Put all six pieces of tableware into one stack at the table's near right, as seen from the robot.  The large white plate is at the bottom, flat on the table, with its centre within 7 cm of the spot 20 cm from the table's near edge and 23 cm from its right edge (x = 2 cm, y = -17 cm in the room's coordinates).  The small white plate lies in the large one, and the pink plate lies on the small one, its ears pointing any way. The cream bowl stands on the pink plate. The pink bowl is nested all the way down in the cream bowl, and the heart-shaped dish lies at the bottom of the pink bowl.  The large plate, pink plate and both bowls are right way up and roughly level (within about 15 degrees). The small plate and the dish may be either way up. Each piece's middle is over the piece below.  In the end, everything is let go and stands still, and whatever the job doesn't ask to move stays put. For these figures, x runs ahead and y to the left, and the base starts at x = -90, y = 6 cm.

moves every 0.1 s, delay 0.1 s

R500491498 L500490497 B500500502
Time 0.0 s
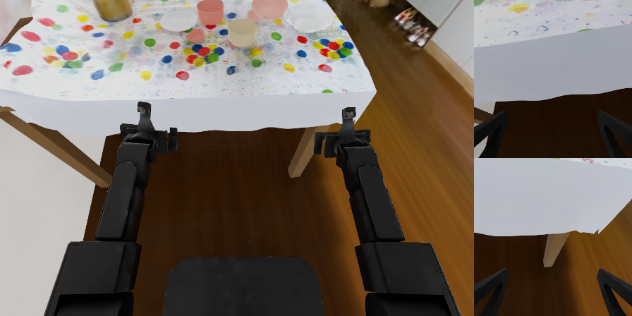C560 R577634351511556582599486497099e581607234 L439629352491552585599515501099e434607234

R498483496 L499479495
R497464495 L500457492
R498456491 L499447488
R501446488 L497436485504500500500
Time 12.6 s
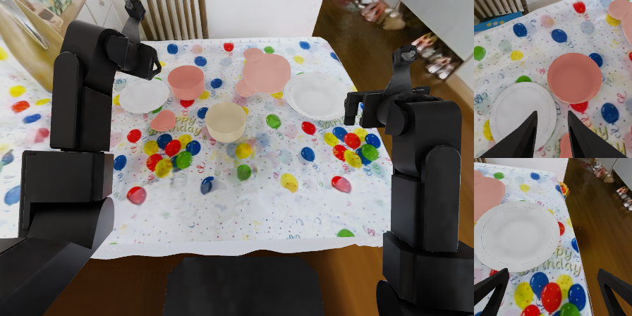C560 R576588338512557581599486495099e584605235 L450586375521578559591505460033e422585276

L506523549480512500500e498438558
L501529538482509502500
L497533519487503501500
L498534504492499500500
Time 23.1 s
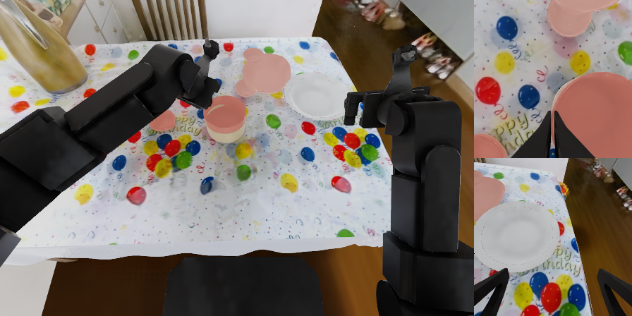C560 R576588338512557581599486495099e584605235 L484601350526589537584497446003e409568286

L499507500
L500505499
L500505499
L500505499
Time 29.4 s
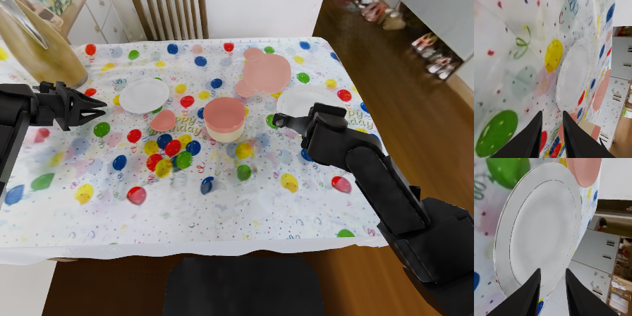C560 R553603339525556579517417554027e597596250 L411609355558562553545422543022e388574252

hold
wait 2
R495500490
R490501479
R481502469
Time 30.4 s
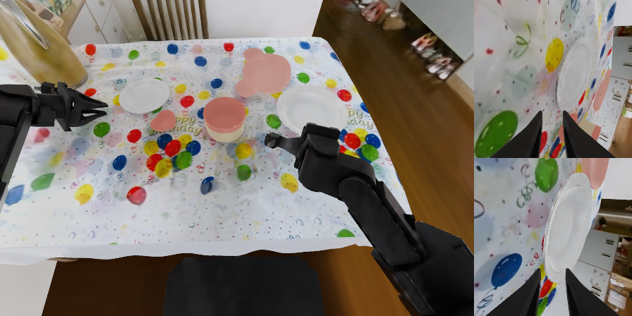C560 R546607327524556579516417554027e593600242 L411609354558562553545422544022e388574252

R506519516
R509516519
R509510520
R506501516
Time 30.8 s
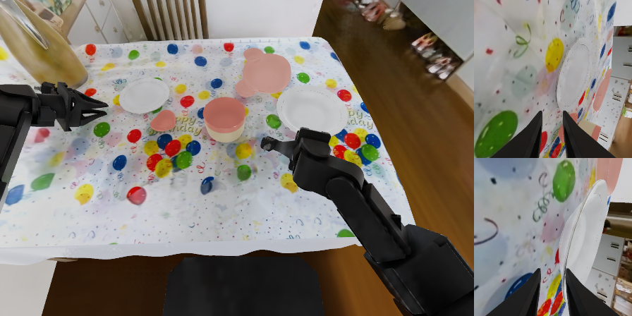C560 R546614332523558578517418555027e591601241 L411609355558562553545422544022e388574252

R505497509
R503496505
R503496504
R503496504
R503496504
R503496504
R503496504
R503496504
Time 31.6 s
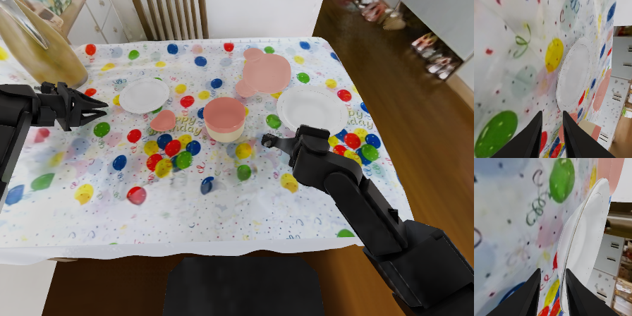C560 R547614333524558578517418555027e591601243 L411609355558562553545422544022e388574252

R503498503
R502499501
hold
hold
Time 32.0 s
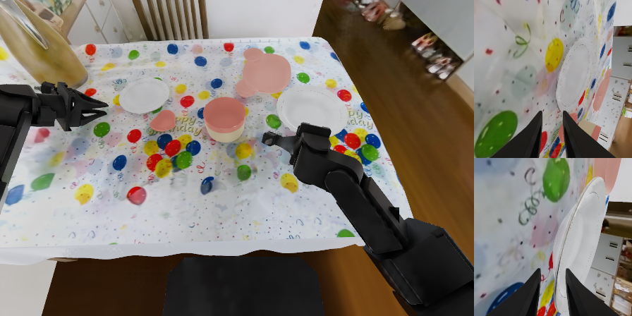C560 R548614334524557579517418554027e591601243 L411609355558562553545422544022e388574252

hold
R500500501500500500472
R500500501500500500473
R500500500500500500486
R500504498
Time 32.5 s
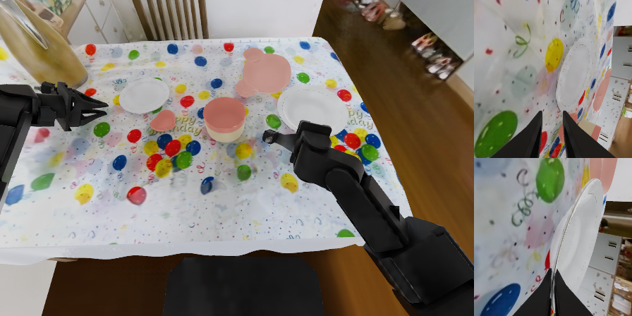C560 R548612335524556579517417553002e591600244 L411609355558562553545422544022e388574252

R500504497
R501504497
R503495496
R505485494
R504477492
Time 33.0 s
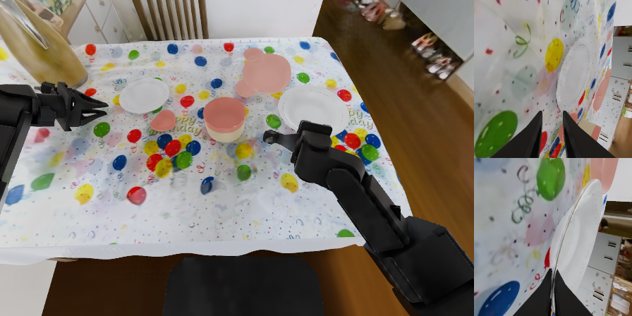C560 R549612333525558578516418555002e592600244 L411609355558562553545422544022e388574252

R501472492
R493471488505499502499
R488473484505499502499e486508488
R480482468504499502499e479514476
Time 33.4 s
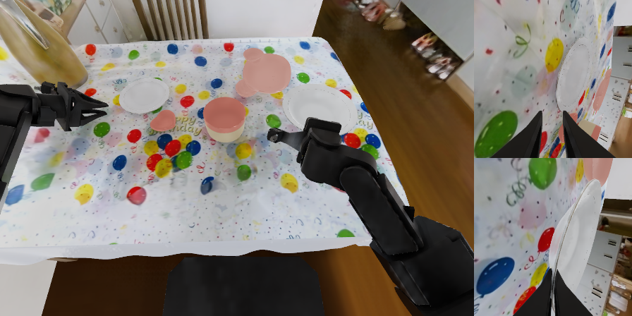C560 R550604330527556578513418555002e591601241 L411609355558562553545422544022e388574252

R473488456504500504499
R466493448503498504499
R465493449503497503499e473513458
R469498459502497503499e472511459
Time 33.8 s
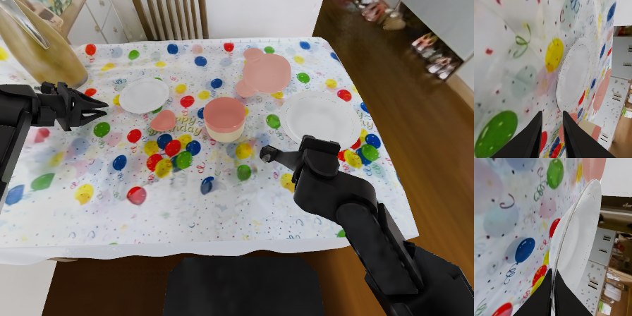C560 R543603313530553580513415551002e585605230 L411609355558562553545422544022e388574252

R473503467501498506499
R485507482501498503499
R492508492
R496506497e494501488
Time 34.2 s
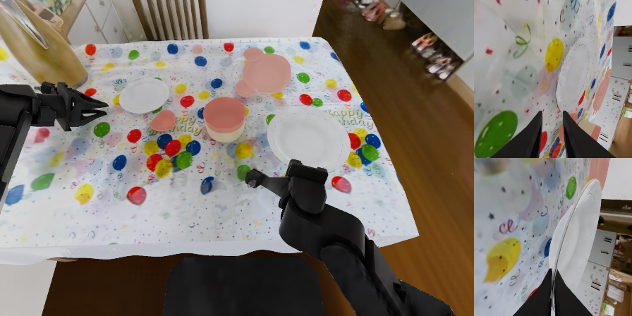C560 R537606306526553581517415550002e580607220 L411609355558562553545422544022e388574252

R498504496e493501489
R498501495
R496497498
R496496499
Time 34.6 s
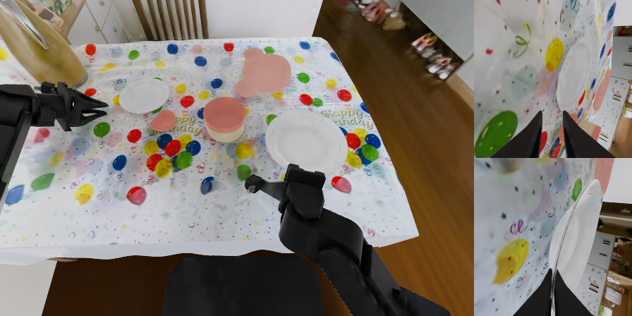C560 R537608305526554580513416552002e580607219 L411609355558562553545422544022e388574252

R496496499
R496496499
R498496499
R499497499
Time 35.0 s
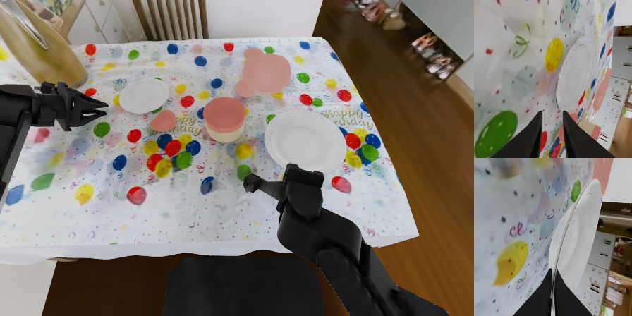C560 R536608305525554581514416552002e579607218 L411609355558562553545422544022e388574252

R500497499
R500497499
R500497500
R500497500
R500497499
R500497499
R500497499
R500498499
R500498500
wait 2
R499505499
R499511499499501499499
R498518498498500498499
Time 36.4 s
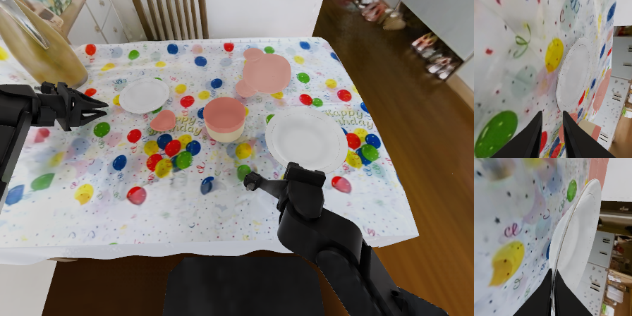C560 R536607305526552581516415550002e579607218 L411609355558562553545422544022e388574252

R497519498
R497517497498499499499e497500492
R498516497498499498499e497500492
R498512497497499499525
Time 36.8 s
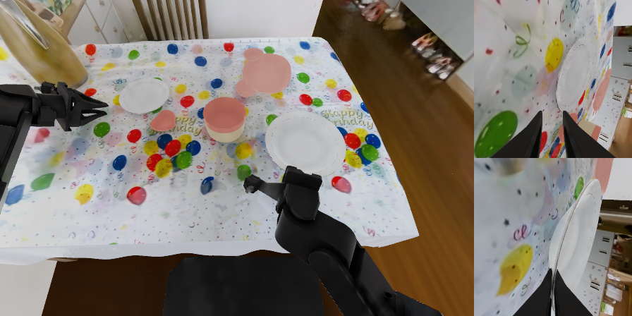C560 R536612305527552581515415550002e579607216 L411609355558562553545422544022e388574252

R498507499498499500525
R498505499499500500518
R499505499
R498505499
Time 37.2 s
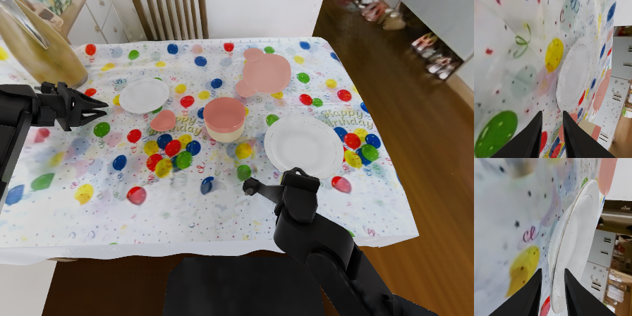C560 R536613305527552581515415550025e578607215 L411609355558562553545422544022e388574252

R498506499
R498505499
R495500490
R493494482
R489485475
R486479472498497501500
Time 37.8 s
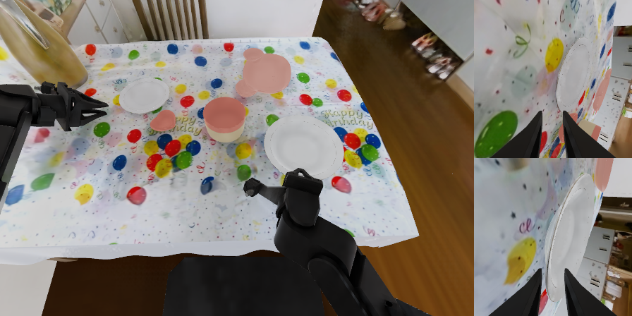C560 R536609300529552580515415550025e577607213 L411609355558562553545422544022e388574252

R492476483498497504505
R501478493498496506505e485502490
R520485509496496511500e495500495
R535490518494496515500
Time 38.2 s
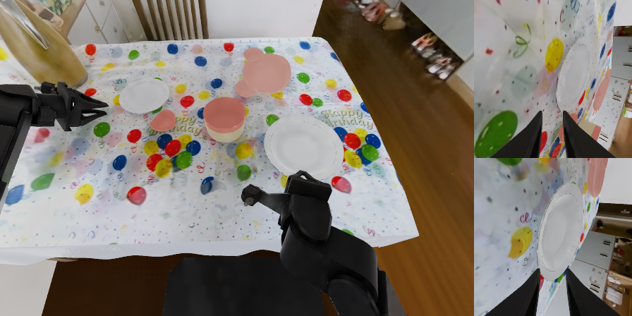C560 R534601297520557580517418554029e574607211 L411609355558562553545422544022e388574252

R553489531495497514500
R561487539495496516500
R569489542494498516500 L505505505501501500500
R570498541491497515500 L510510509
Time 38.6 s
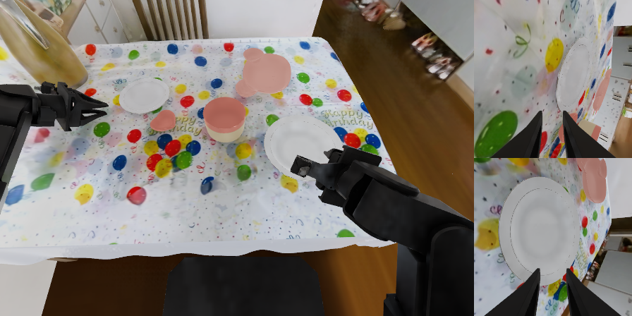C560 R551594308489565575534432565029e584605217 L411609355558562553545422542022e389575253

R570501541489496515500e577469531 L514514511500502500500
R569501539488495516500e581459528 L514513510
R569502538487495516500 L509510508
R565501538487496518500 L508508508
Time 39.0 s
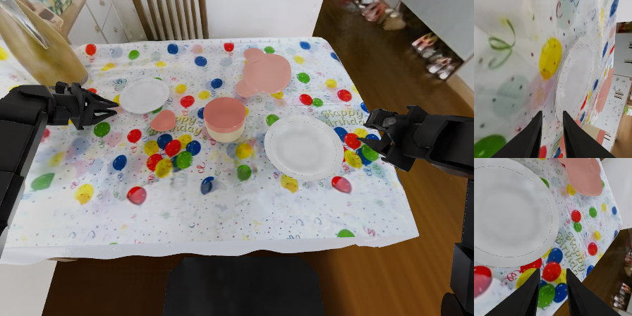C560 R574591322464568564541450576029e607594229 L416614359559562552546421541022e392576257

R557501534489496516500 L509506508
R552502529490497514500 L510504508
R536503520492498511500e530465517 L509503508
R526506514492499508500e525469511 L509502508
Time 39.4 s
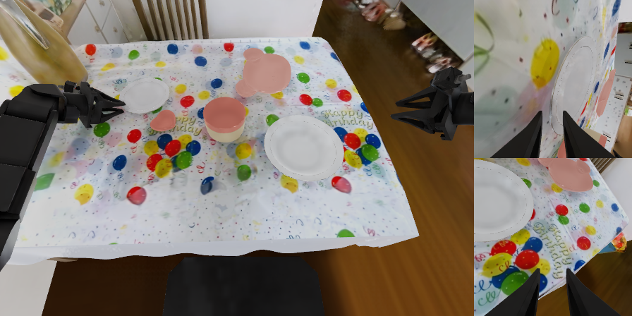C560 R590587333444561556546466582029e621581238 L419615362559562552546421541022e394577260

R518508504494499501500 L506501505
R510505504497501501500 L503501502
R503504500
R502503500 L500502500
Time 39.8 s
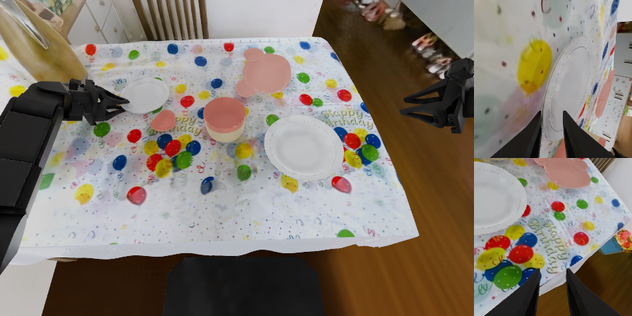C560 R594588334444563553545469584029e625576240 L420615363559562552546421541022e395577261

R502503500
R502503500
R502503500
R502503500
R502502500
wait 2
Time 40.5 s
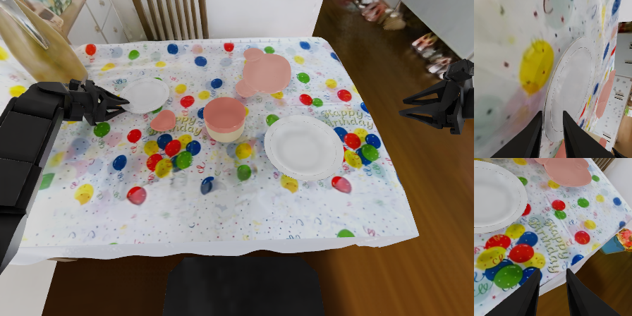C560 R595589334444564553545470584029e625576240 L420615364559562552546421541022e395577261

hold
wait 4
L500500500500500499477
L500500500500500499477
L500500500500500500490
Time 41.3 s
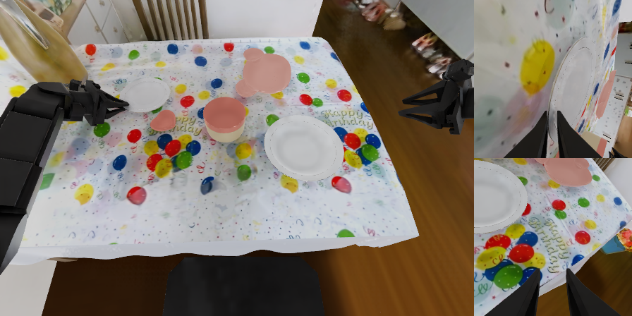C560 R595590334444564552545470584029e625576240 L420615364559561552546421541006e395577261

L500501499500500500494
L500502498500500500494
L500502498500500500494
L500491498500500499494
L500481498501500498494
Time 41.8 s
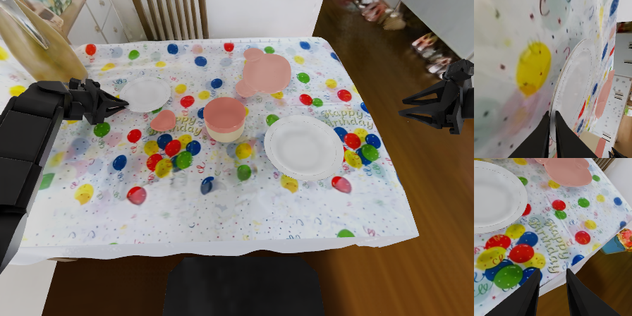C560 R595589334444564552545470584029e625576240 L421615364559562552546421541006e395577261

L499467499503500497494
L500456498505500496495
L498440498507500496500
L499430497508500496500
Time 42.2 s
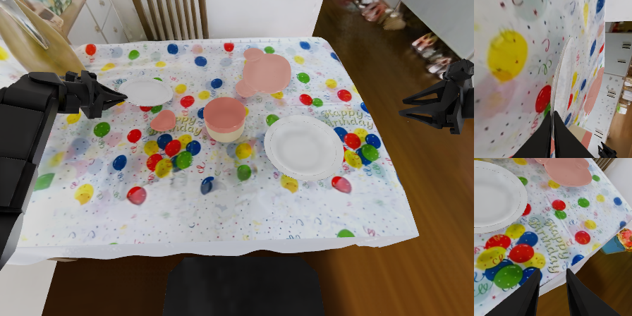C560 R595589334444564552545470584029e625576240 L423604363562558553540419542002e394576261

L508428496510502496500
L517429494511504496500e498498499
L534450488509507497498e505506500
L547468484508510498498
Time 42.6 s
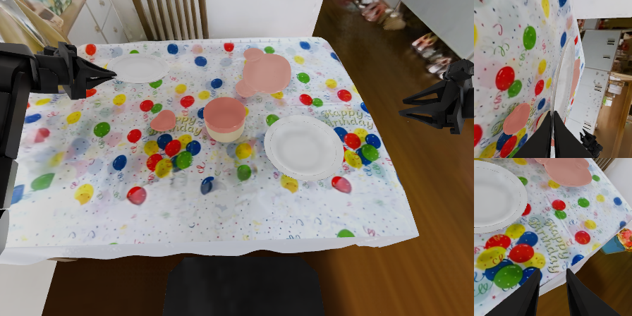C560 R595589334444564552545470584029e625576240 L428582360567550555537414534002e393575260

L563490478504514498498
L566502474502514499498
L567510471501515499498
L567513470500515499498
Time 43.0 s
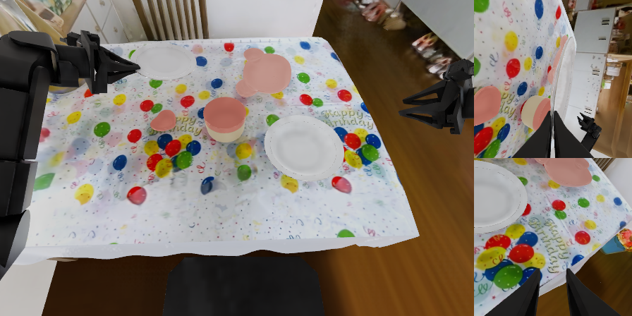C560 R595589334444564552545470584029e625576240 L449579355575547547540412524002e398579262

L566512471500514499498e524520502
L564509472501514499498e526519503
L566509470501515498498
L564511470501514499498
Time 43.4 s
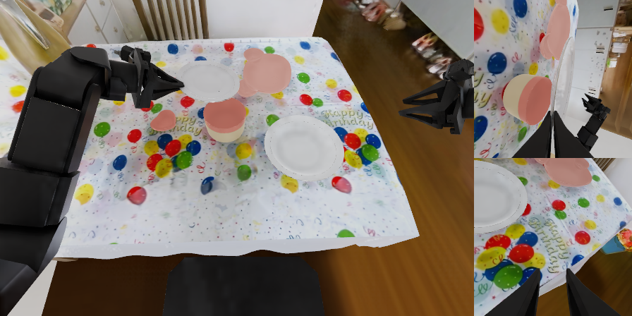C560 R595589334444564552545470584029e625576240 L477585345583546530544411516002e408586264

L563511470500514499498
L564511470500514499498
L564510471500514499498
L563508471501514498498
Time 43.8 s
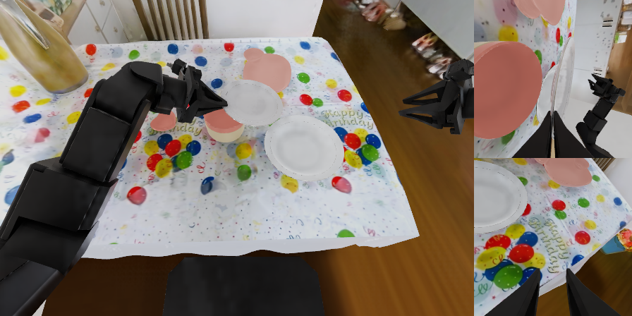C560 R595589334444564552545470584029e625576240 L501590335587547514546412509002e419590268

L560509473501514498498
L557510476499513499498e537510508
L543513483499509500498e531509505
L535511487499507498498
